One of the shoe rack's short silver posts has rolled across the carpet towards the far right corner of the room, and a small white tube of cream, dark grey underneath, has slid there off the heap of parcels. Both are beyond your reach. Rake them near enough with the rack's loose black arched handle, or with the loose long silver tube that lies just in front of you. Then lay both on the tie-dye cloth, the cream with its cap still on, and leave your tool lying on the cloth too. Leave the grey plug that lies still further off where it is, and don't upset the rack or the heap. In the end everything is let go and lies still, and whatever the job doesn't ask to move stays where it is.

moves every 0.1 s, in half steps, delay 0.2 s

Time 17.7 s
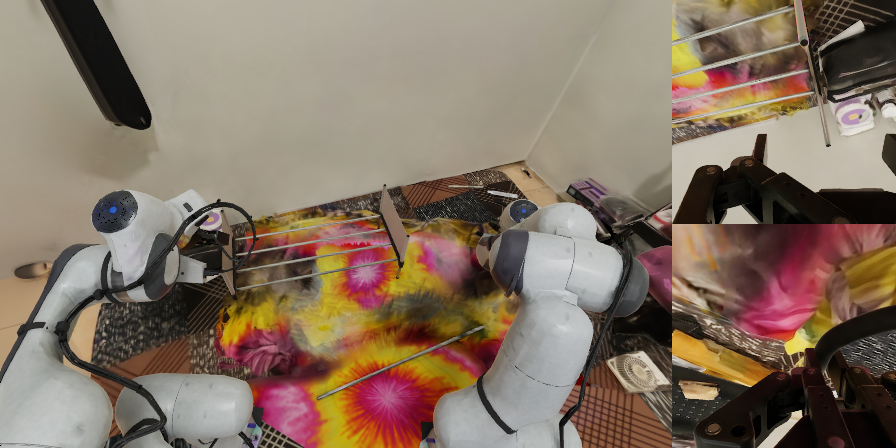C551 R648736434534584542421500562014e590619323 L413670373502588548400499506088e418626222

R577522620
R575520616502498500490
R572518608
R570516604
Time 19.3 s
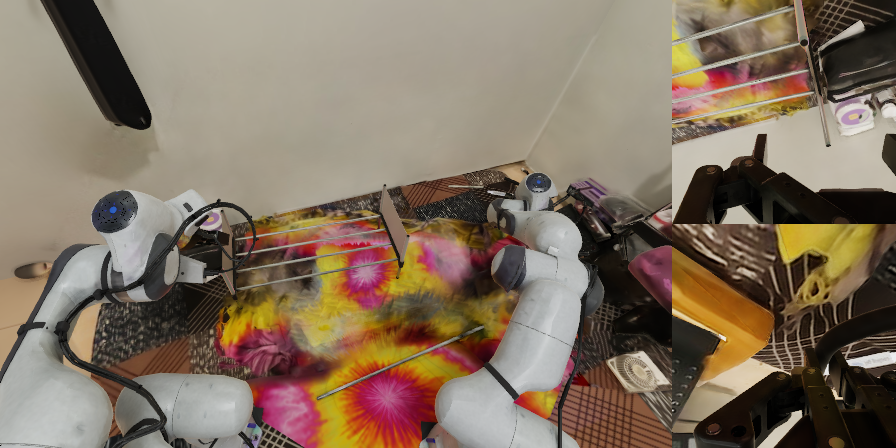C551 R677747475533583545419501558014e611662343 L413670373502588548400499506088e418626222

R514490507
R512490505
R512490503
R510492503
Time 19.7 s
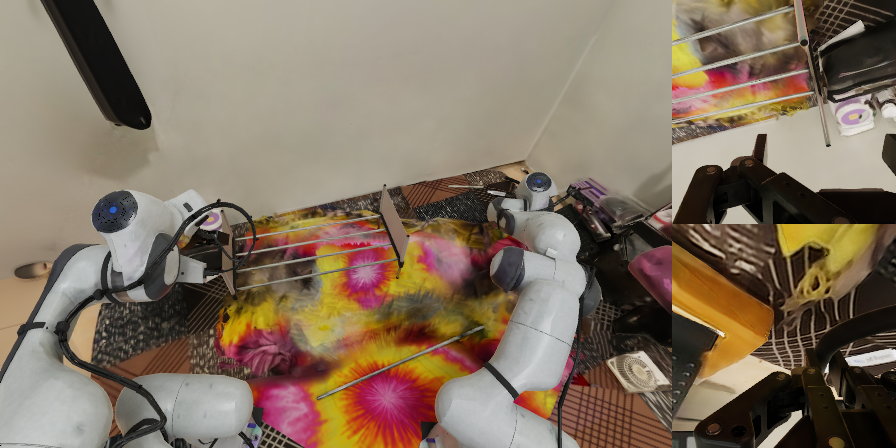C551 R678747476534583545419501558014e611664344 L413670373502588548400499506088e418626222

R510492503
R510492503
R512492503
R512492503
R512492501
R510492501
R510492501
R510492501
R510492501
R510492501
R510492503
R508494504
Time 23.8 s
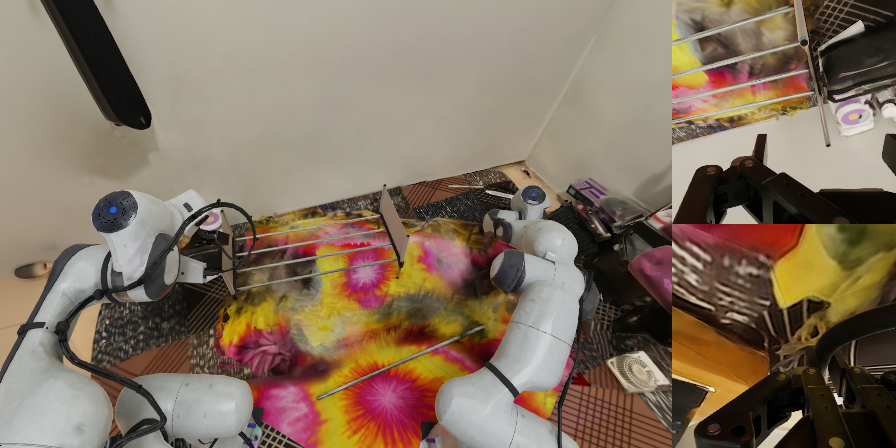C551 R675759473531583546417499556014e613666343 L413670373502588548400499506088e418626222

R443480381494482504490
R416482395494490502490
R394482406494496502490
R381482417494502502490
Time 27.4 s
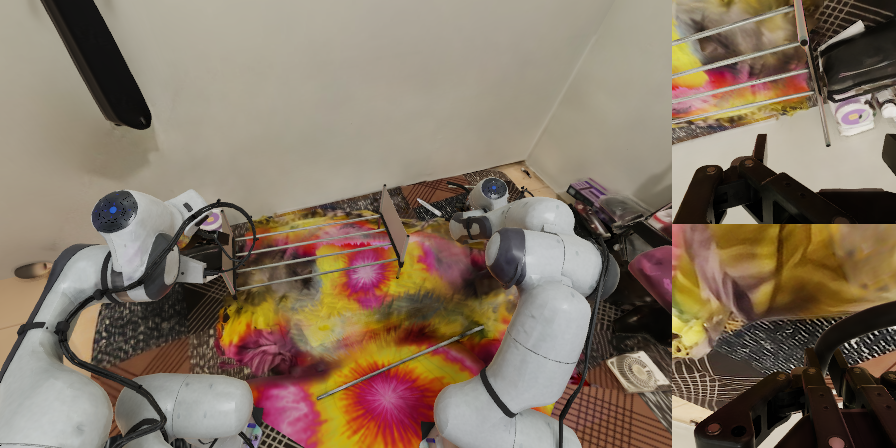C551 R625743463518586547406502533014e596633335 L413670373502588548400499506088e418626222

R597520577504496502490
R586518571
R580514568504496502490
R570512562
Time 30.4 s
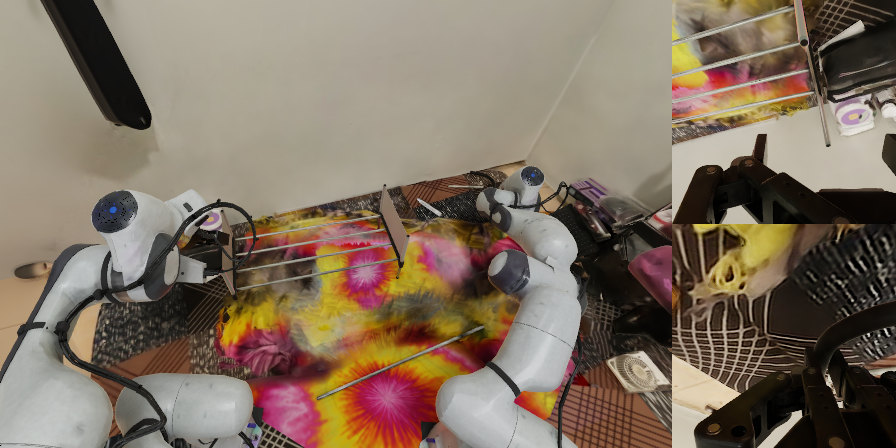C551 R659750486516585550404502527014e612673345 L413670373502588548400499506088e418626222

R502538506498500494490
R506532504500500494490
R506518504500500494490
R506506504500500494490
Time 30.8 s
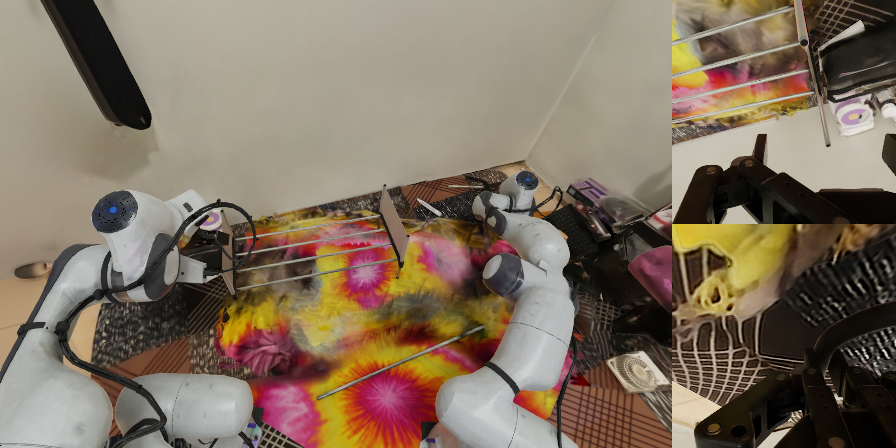C551 R657757486515586548403502526014e611678346 L413670373502588548400499506088e418626222

R502502502
R500502500
R498502496
R494502494
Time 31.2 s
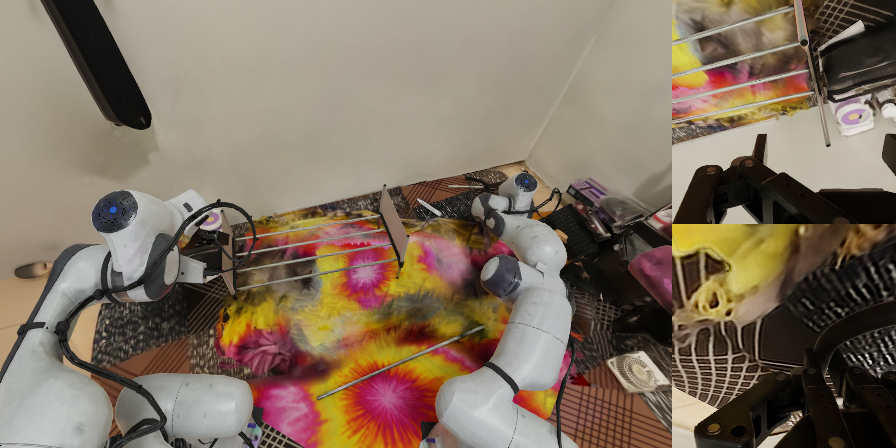C551 R658758487515586549403502526014e610680346 L413670373502588548400499506088e418626222

R489500491
R485500487
R481500481
R476498473496502494490
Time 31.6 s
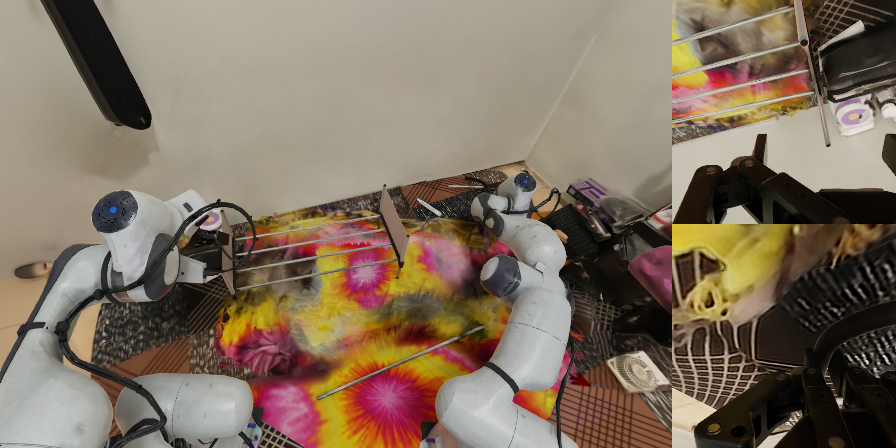C551 R657758487515586549403502525014e610680346 L413670373502588548400499506088e418626222

R470494466496504496490
R466492458496504496490
R465492450494506496490
R467490442494506494490
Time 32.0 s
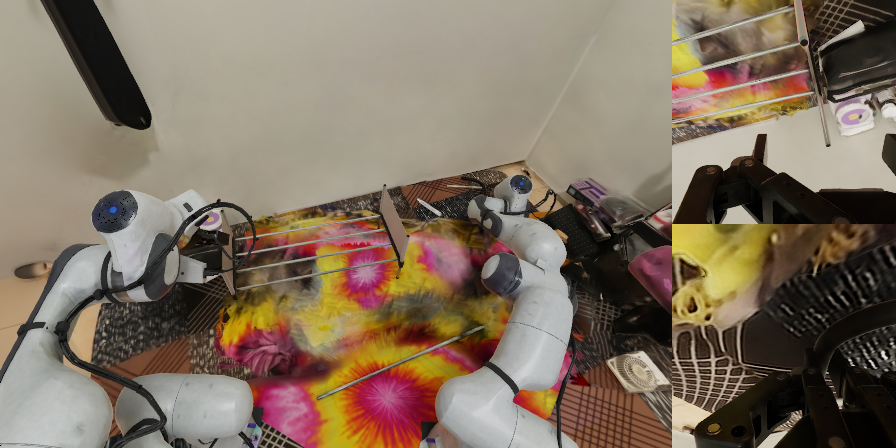C551 R653759487514585550403502524014e610676346 L413670373502588548400499506088e418626222

R472490433494508494490
R474488427494508494490
R477488419494510496490
R481488413494510496490
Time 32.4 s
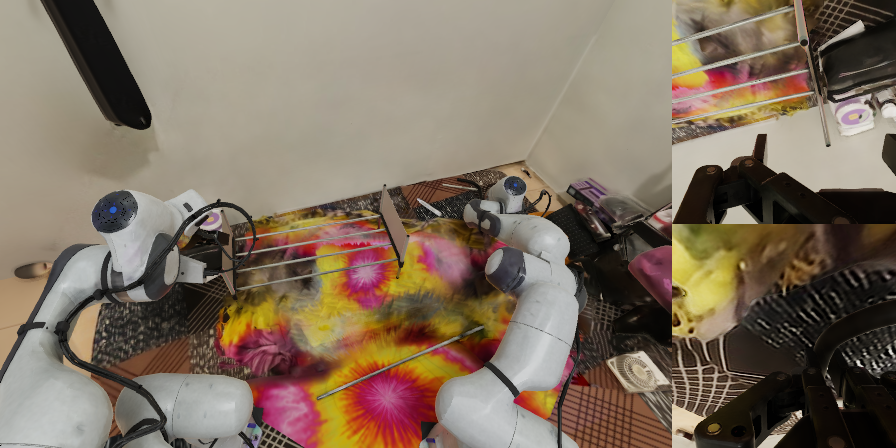C551 R647759483515586549403503525014e609668345 L413670373502588548400499506088e418626222

R483486407494512496490
R482486403494512496490
R480484399492512496490
R476484395492512496490
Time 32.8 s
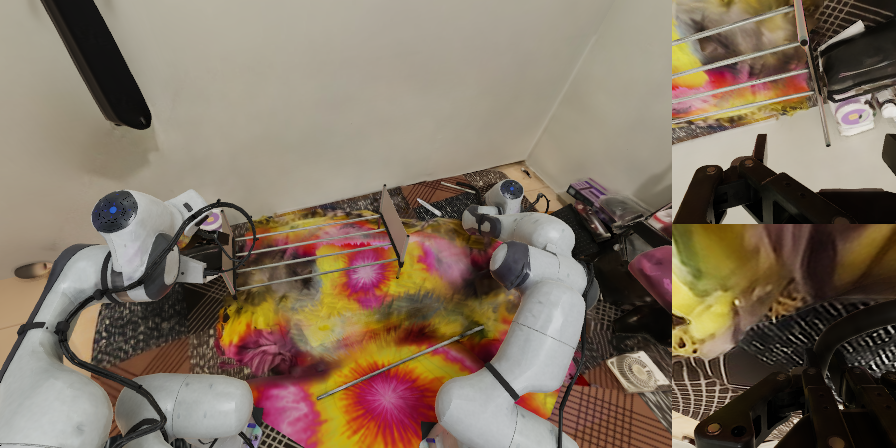C551 R644759475516587547404503528014e608657343 L413670373502588548400499506088e418626222

R476482393494514496490
R476482391494514496490
R476482389494514496490
R476480389494514498490
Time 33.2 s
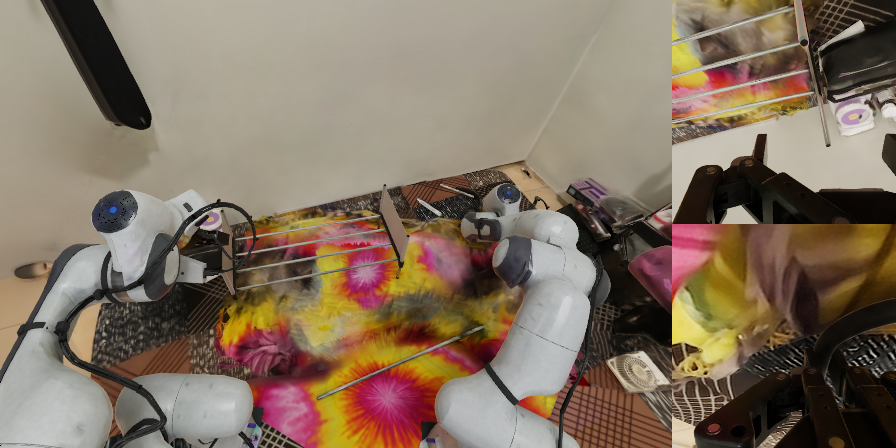C551 R640758467518588544405504530014e606649341 L413670373502588548400499506088e418626222

R478480389496514498490
R478478389496514498490
R478478391496514498490
R476478391496514498490
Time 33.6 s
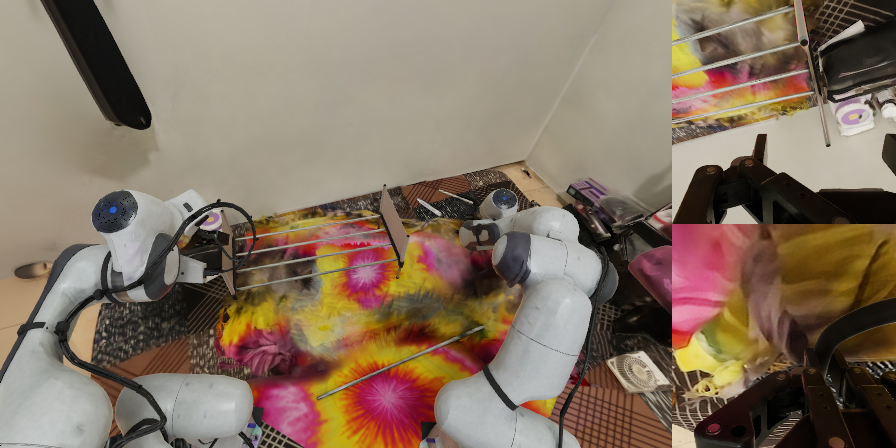C551 R636758457520589541406505534014e602640338 L413670373502588548400499506088e418626222

R476476391498514498490
R476476391498514498490
R476476395498512500490
R478476399498512500490
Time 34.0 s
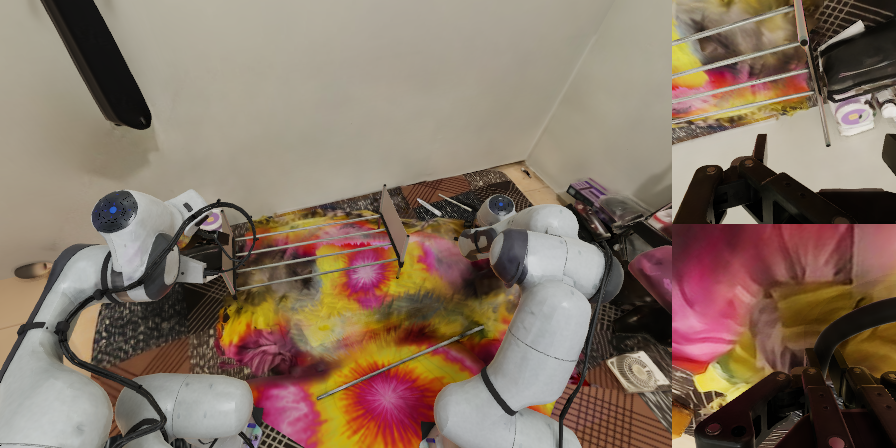C551 R633757447522590538408507538014e597633335 L413670373502588548400499506088e418626222

R481476409498512500490
R485478417500512500490
R486476429500510500490
R488476435502508500490
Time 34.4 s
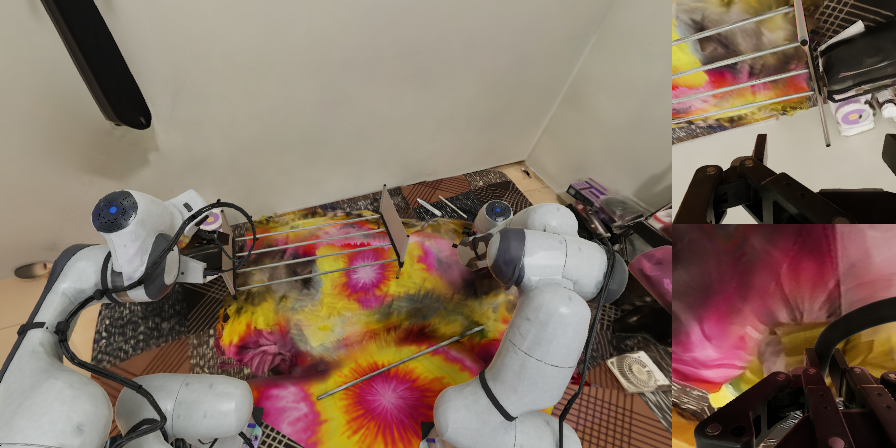C551 R629756437524591535409508541014e593627331 L413670373502588548400499506088e418626222

R495460446502508500490
R499446456502508500490
R504430464504506500490
R506422464502506500490
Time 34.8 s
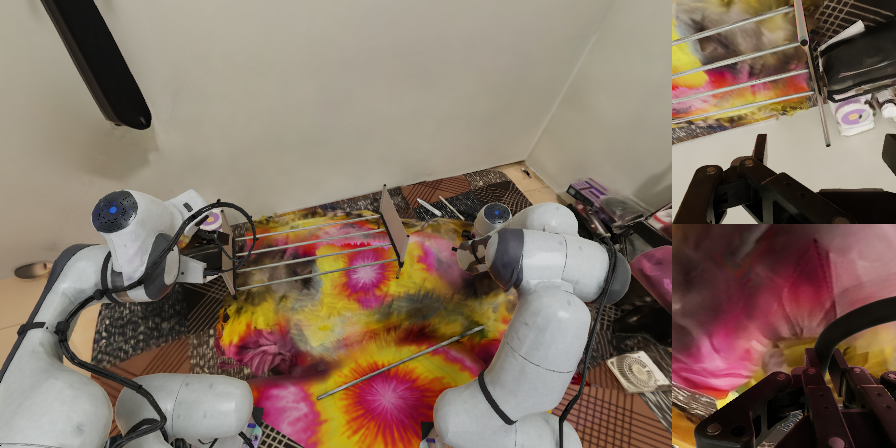C551 R628754434524591534410508542014e591624329 L413670373502588548400499506088e418626222

R504432462500506502490
R502446460
R502464460
R500480460
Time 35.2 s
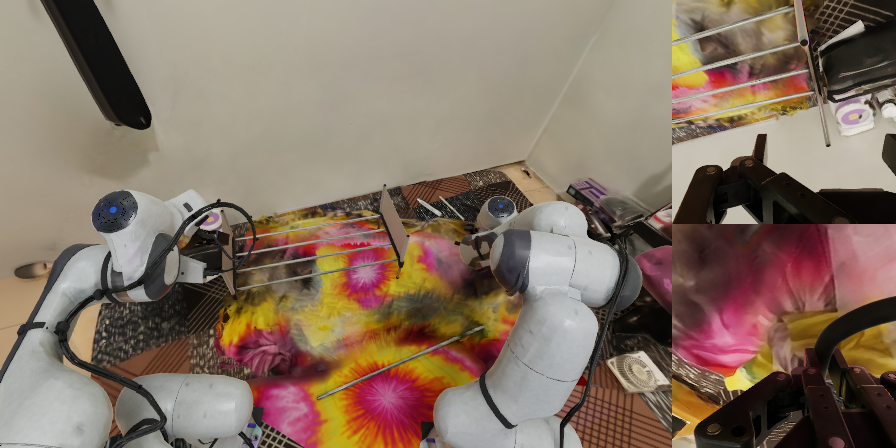C551 R629746435525590536410508543014e591620325 L413670373502588548400499506088e418626222

R500490460
R498492462
R498492464
R500490466
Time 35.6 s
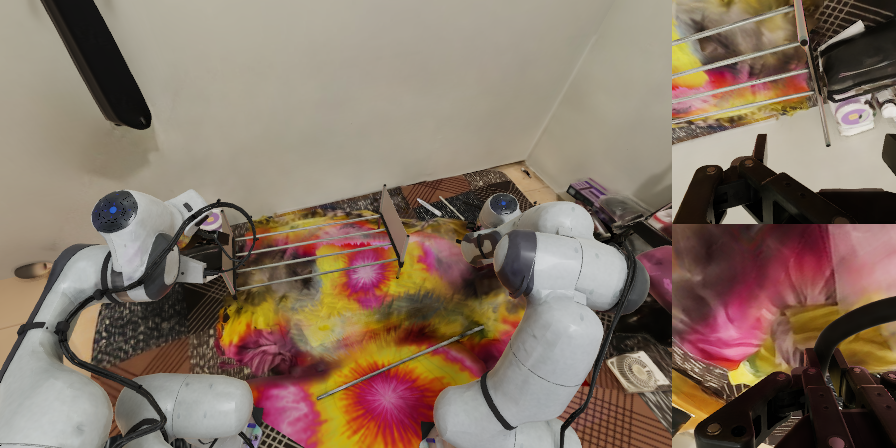C551 R629743434525590535410508543014e591619323 L413670373502588548400499506088e418626222

R500488466
R500488466
R500488466
R500488466
R500488466
R500490468
R499492474
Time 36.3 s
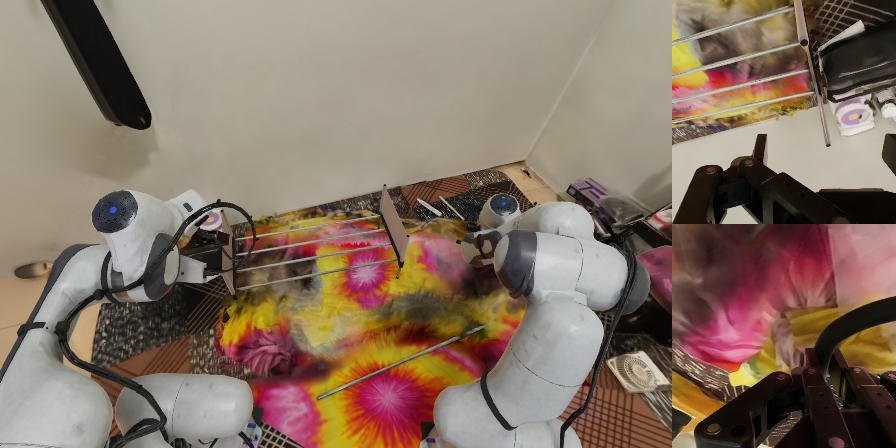C551 R629743433525590535410508544014e591618322 L413670373502588548400499506088e418626222

R497496482
R495500490
R496502496
R498504498
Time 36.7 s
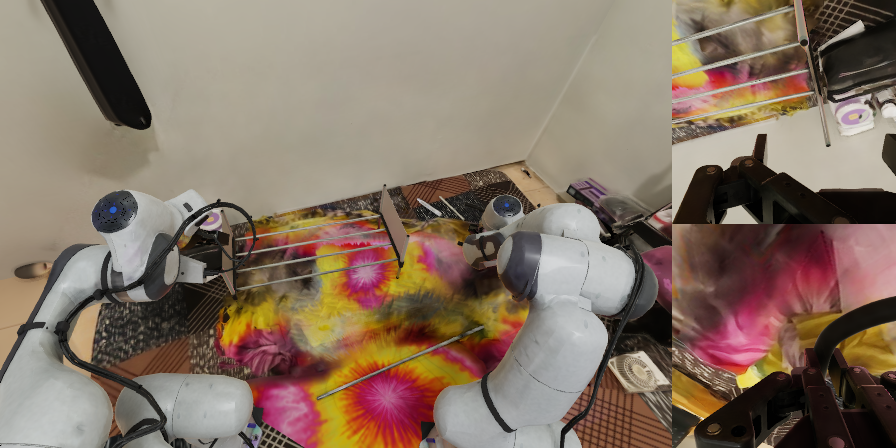C551 R629742430525590535411507544014e591617320 L413670373502588548400499506088e418626222

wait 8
R502502496
R504502492
R511504477500496500490
R516502465500494500490
R525502444502490502490
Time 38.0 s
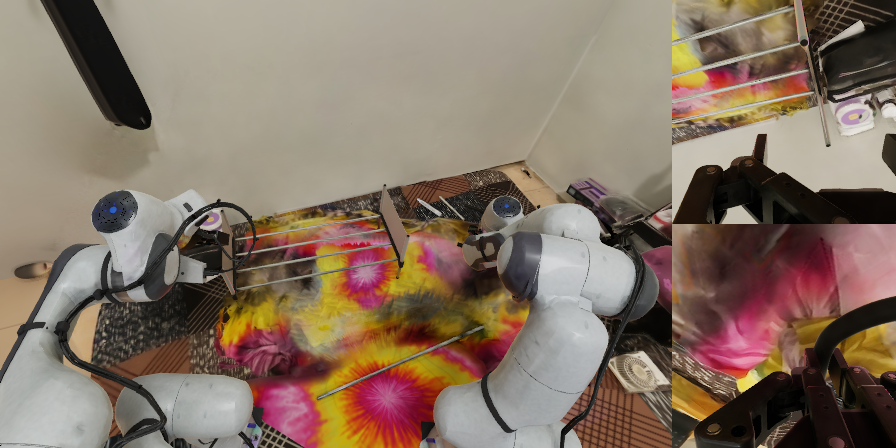C551 R629743429524591534411508544014e591616320 L413670373502588548400499506088e418626222

R528500430504488504490
R533502412504486506490
R536502400504484506490
R533508404502484504490
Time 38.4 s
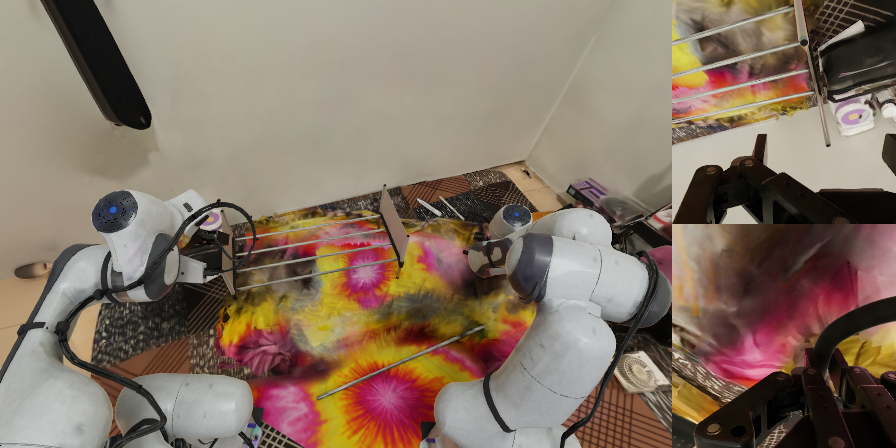C551 R633744421522591534409507540014e594615317 L413670373502588548400499506088e418626222

R527514412502486504490
R516530435504488502490
R507544456504492502490
R501554478504494502490
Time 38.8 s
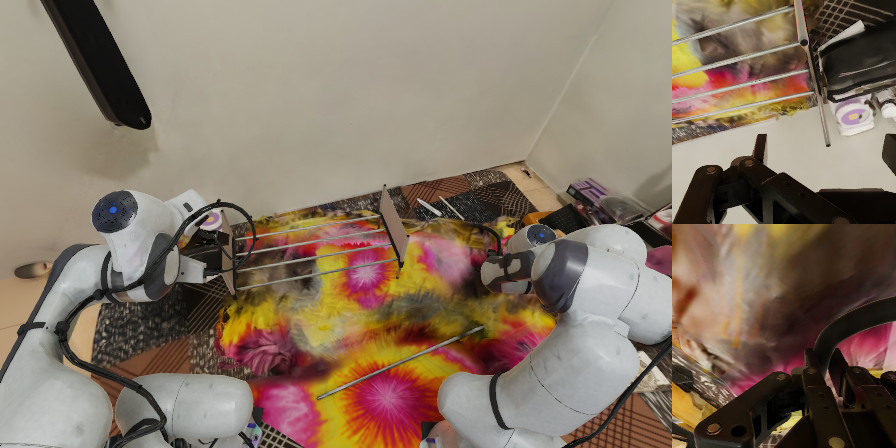C551 R640747407517592535406505533014e600613309 L413670373502588548400499506088e418626222

R496564496504496502490
R499564510
R501562516
R501552518
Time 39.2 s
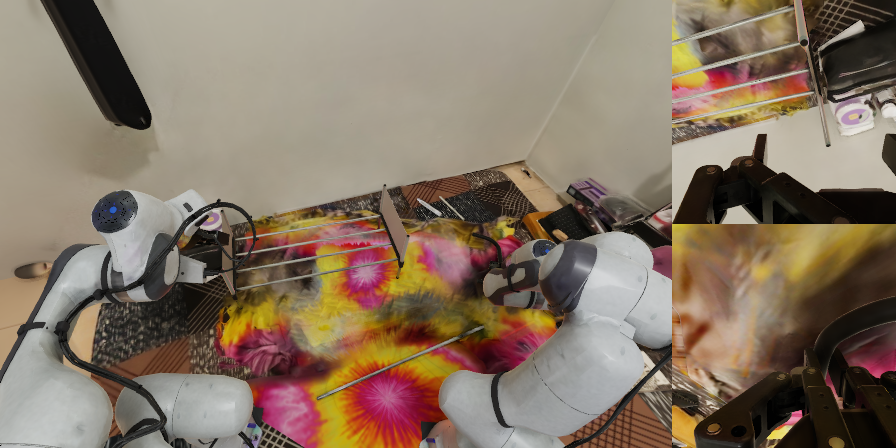C551 R640753400515592536405503532014e603614309 L413670373502588548400499506088e418626222

R501544518
R503534520500496498526
R503526520500498498526
R503522520500498498526
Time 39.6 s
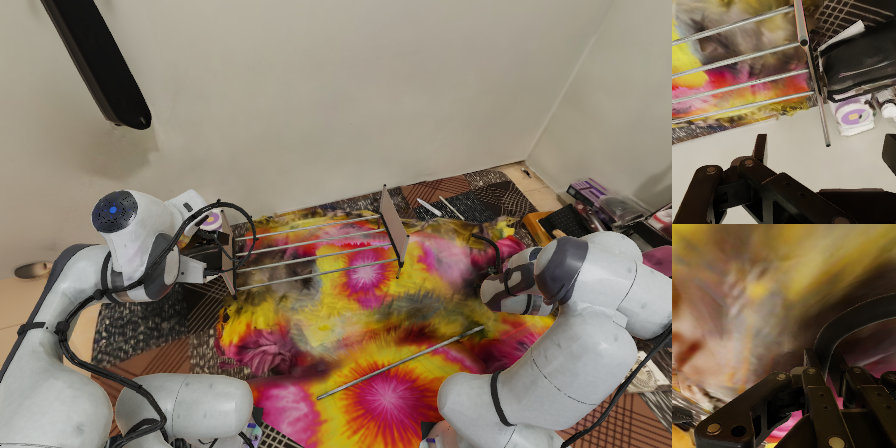C551 R640758400515592537405503531014e604617313 L413670373502588548400499506088e418626222

R503518520502498498515
R505510520
R507502520
R507488518
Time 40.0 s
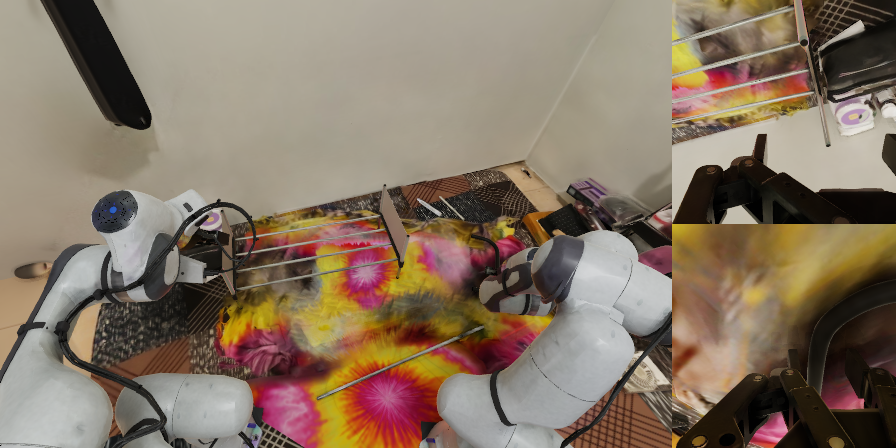C551 R639760400515592537405503531040e604617314 L413670373502588548400499506088e418626222

R507472514
R507450510
R504430506
R502422508502496500500
R499422510502494500500
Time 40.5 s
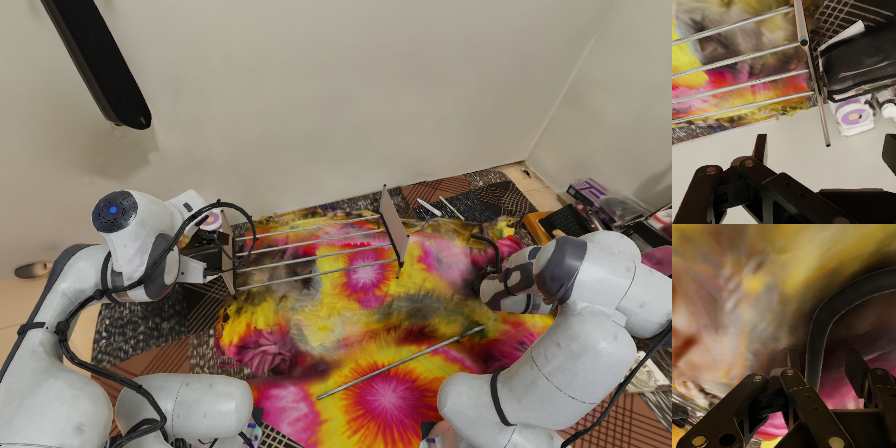C551 R639757401515591538405503530040e604616313 L413670373502588548400499506088e418626222

R493436522502488498500
R488454535504484498500
R481474557506478498500
R481488579508474500500
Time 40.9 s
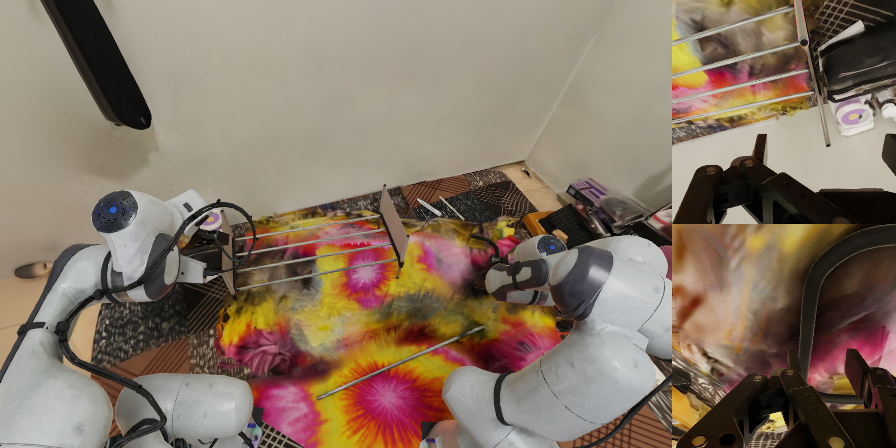C551 R639746404513591540404502527040e605612305 L413670373502588548400499506088e418626222

R480496607510468501500
R481504629512464503500
R481512651514460505500
R481516665518456505500
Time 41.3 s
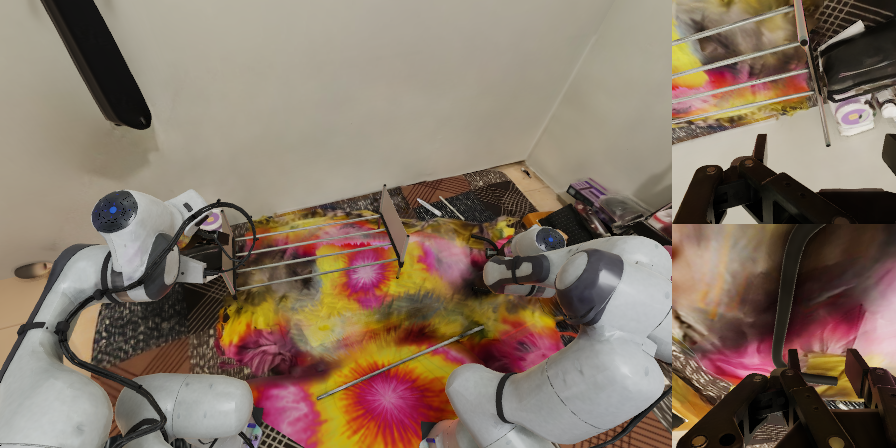C551 R634742412509589544401504514040e607613304 L413670373502588548400499506088e418626222

R480516675520454505500
R480516679520454507500
R482516677520456507500
R484514673520458507500
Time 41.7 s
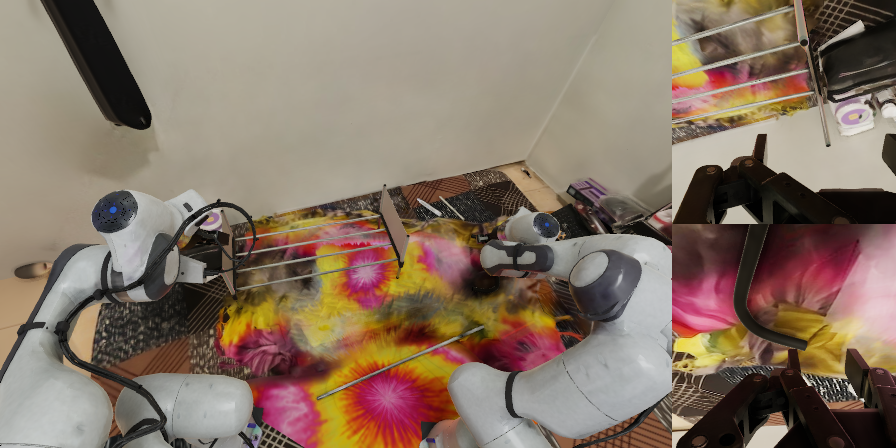C551 R628742432498586550401504490040e618623309 L413670373502588548400499506088e418626222

R487514663520462507500
R491516653518464507500
R492520643516468505500
R494524635514472505500
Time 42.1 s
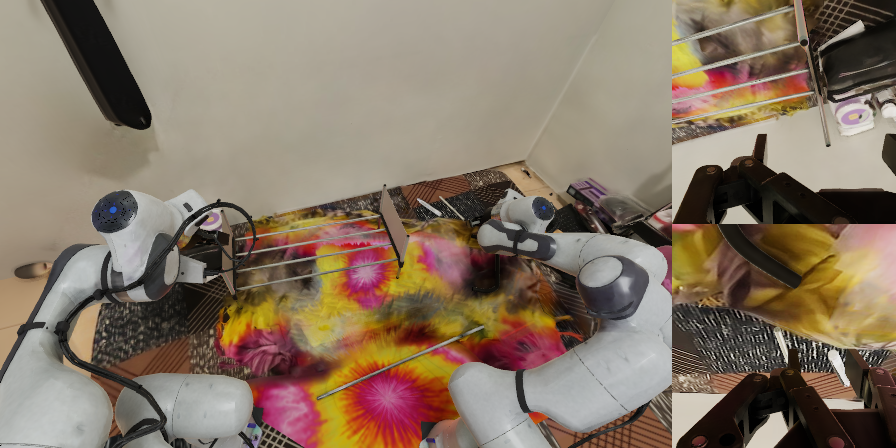C551 R622741455483581555407504465040e630641317 L413670373502588548400499506088e418626222

R495534622512480505500
R494540613508486504500
R500548596506492504500
R501550582
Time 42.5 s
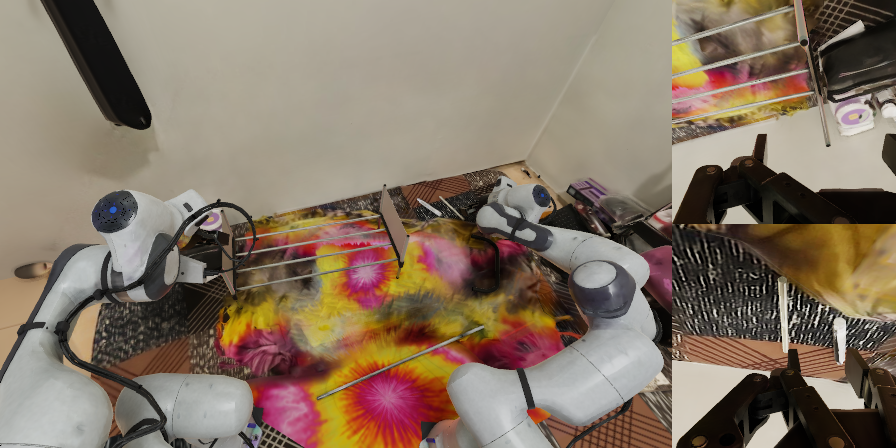C551 R619741469474578557412505452040e633655323 L413670373502588548400499506088e418626222

R506548566
R509548554
R512542539
R514540529
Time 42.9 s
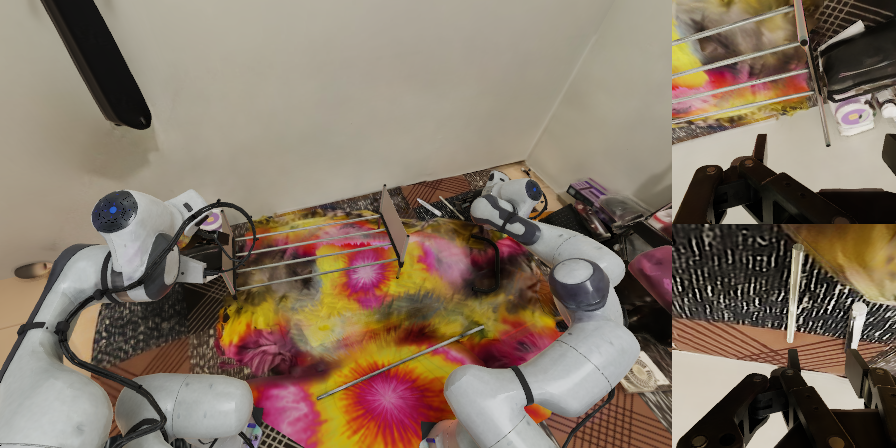C551 R617744479471577557414506449040e630664331 L413670373502588548400499506088e418626222

R515536519
R515532513
R515530509
R515530509
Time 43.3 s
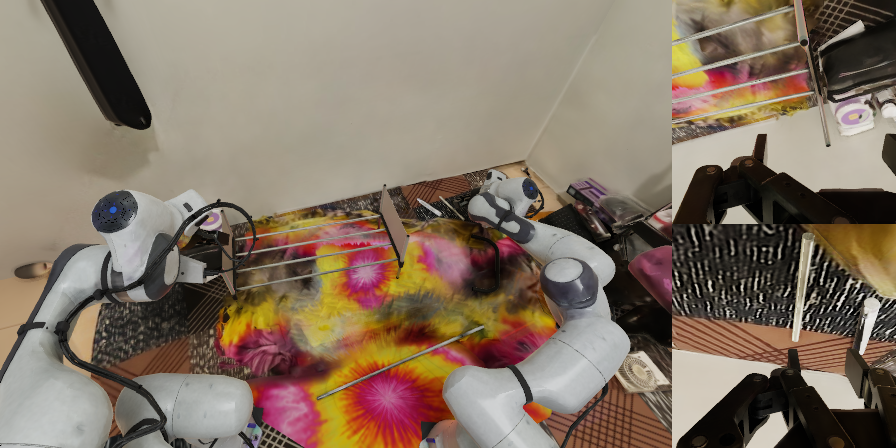C551 R617746483471576558414506449040e628668333 L413670373502588548400499506088e418626222

R511528509
R508520508
R504514506
R504508504
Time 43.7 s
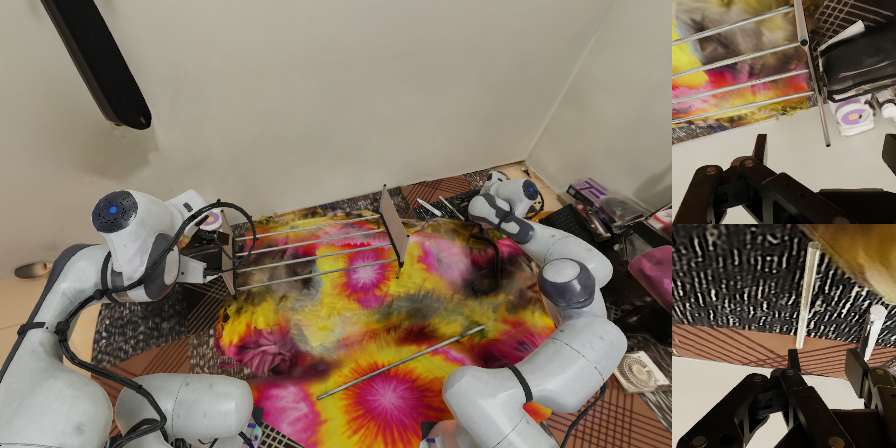C551 R618749483471576557414505450040e627670334 L413670373502588548400499506088e418626222

R504506504
R504504504
R504506504
R502506502
R502506502
R502506502
R502506502
R502506502
R502506502
R502506502
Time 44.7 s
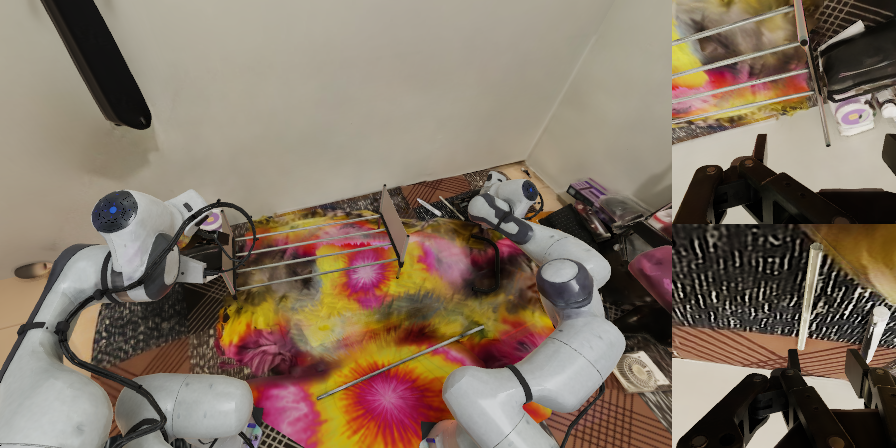C551 R618749484471576558413505450040e627671334 L413670373502588548400499506088e418626222

R502506502
R500504502
hold
hold
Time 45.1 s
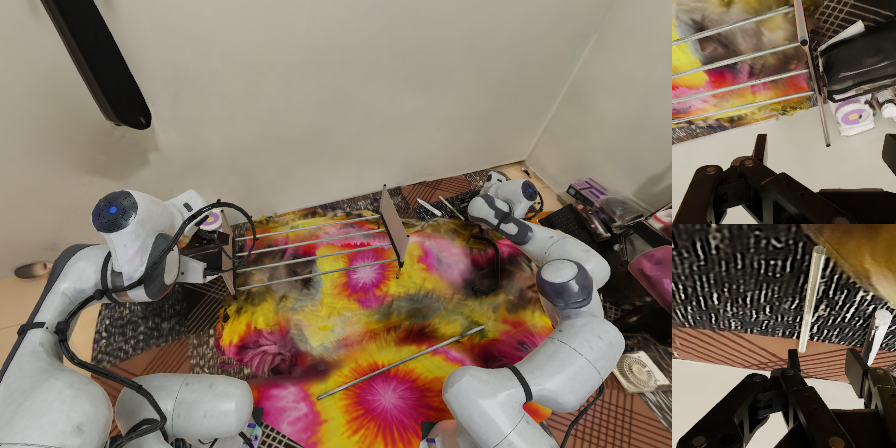C551 R618749484471577558414505450040e627672334 L413670373502588548400499506088e418626222

hold
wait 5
R502504500
R502508500
R502520504
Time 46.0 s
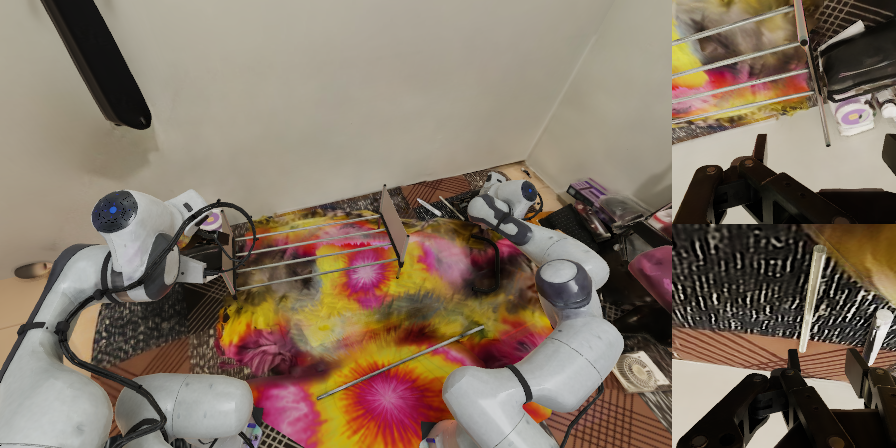C551 R618750484471576558413505450040e627672335 L413670373502588548400499506088e418626222

R502530508
R505546512
R505558516
R507562518
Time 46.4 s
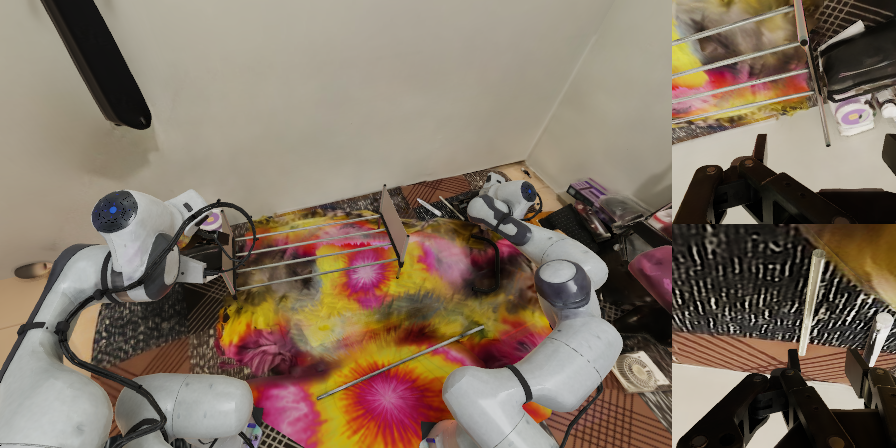C551 R618751484471577557413504450040e627674335 L413670373502588548400499506088e418626222

R509560518
R509552514502496496500
R509542510502496494500
R508530508504496494500
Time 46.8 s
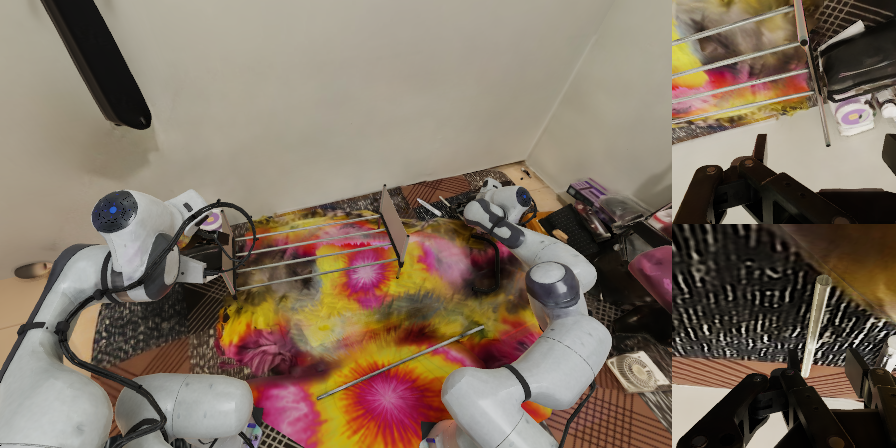C551 R618759486471577557413502452040e625680337 L413670373502588548400499506088e418626222

R508524506504496494500
R508514504504496494460
R506512502502496494460
R506512500502496496462
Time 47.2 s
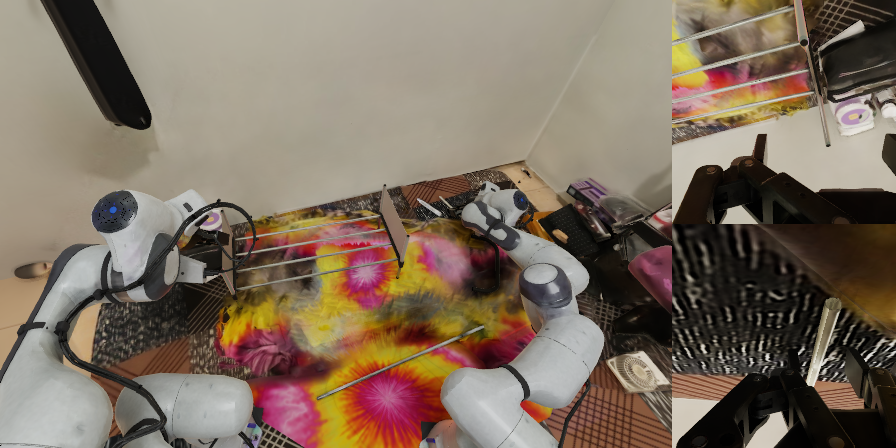C551 R618763487471577557412503452039e623683339 L413670373502588548400499506088e418626222

R504512500502496496478
R506512498502496496493
R504512498502494496494
R504506498502494496494
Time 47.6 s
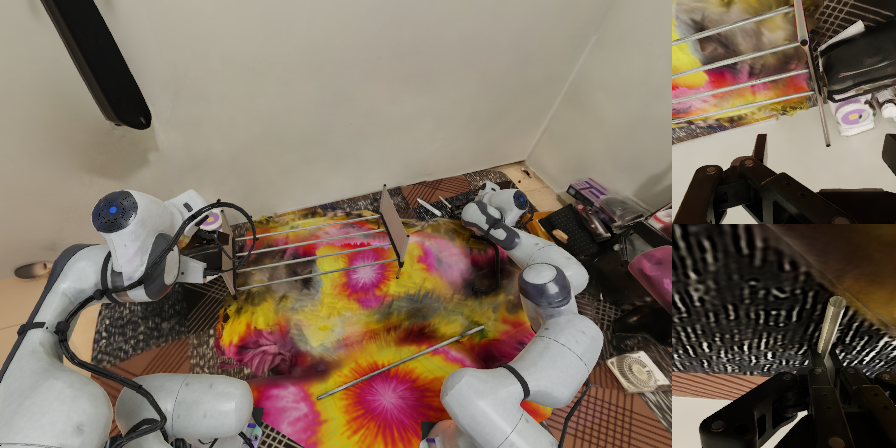C551 R619763487471576558412503452007e623683339 L413670373502588548400499506088e418626222

R504500498502496496494
R504482498502496496494e498474500
R504464498502496496494e502462498
R502440494502496496494
R501422488502496494494
R494422468500494496494
R489432447
R487454419
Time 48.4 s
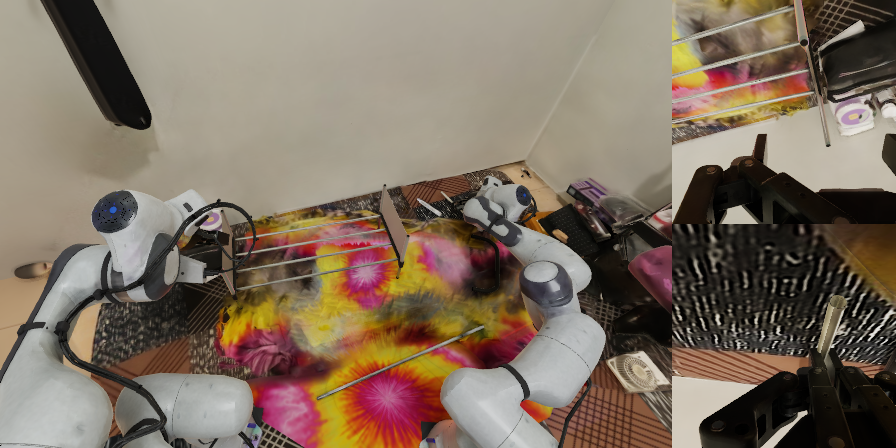C551 R619756489472576559413505452007e623680338 L413670373502588548400499506088e418626222

R488472399
R485486383
R481494373
R478498363
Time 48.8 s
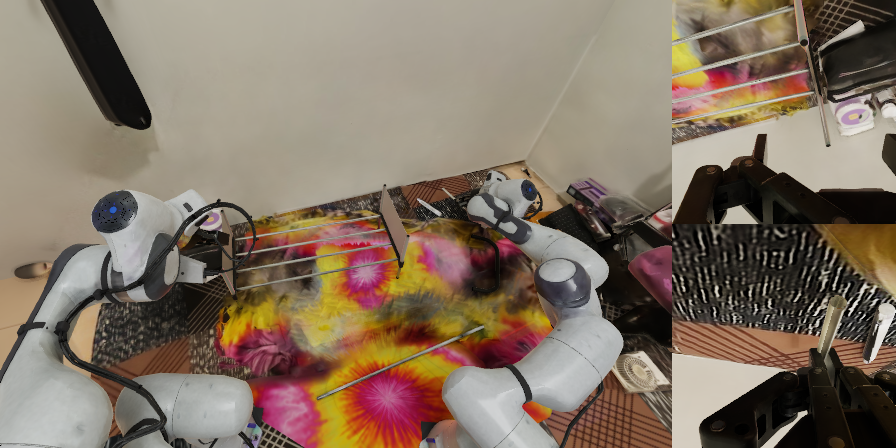C551 R618748484471576559414506450007e627670334 L413670373502588548400499506088e418626222

R478498357
R480498355
R482498355
R484498363
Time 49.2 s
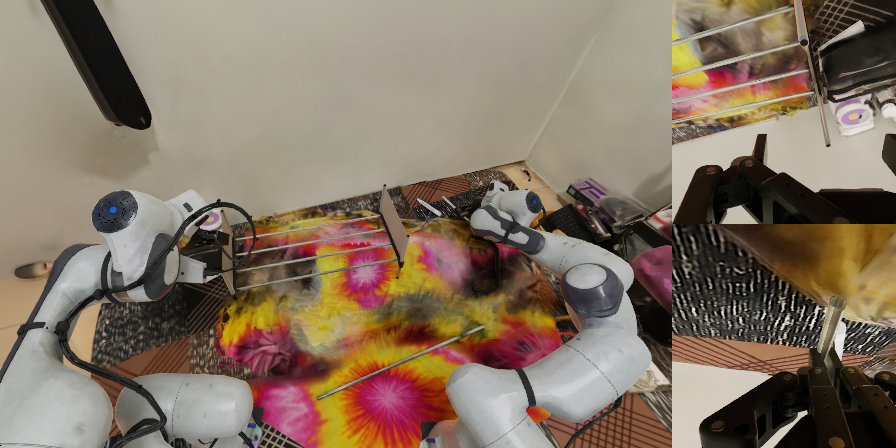C551 R615748470470575559414505449007e634661325 L413670373502588548400499506088e418626222

R485500371
R487510387
R490520400
R496540422
